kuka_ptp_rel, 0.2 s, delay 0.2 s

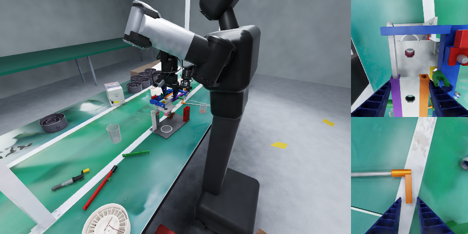R joints -46 -54 46 -51 79 -74 -25, 375 -307 23, -11 49 -87, 96 28 4, 29. L joints -114 51 -97 -120 -78 -68 97, 278 70 220, 1 9 -100, 99 -14 0, 64. Camera -163 769 644, 41 -72 -56, -87 -50 0

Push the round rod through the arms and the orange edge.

R: PTP_REL {A1 -0.23, A2 0.18, A3 0.13, A4 0.32, A5 0.07, A6 -0.21, A7 0.24}
R: GRIP(0.0)
L: GRIP(22.6)
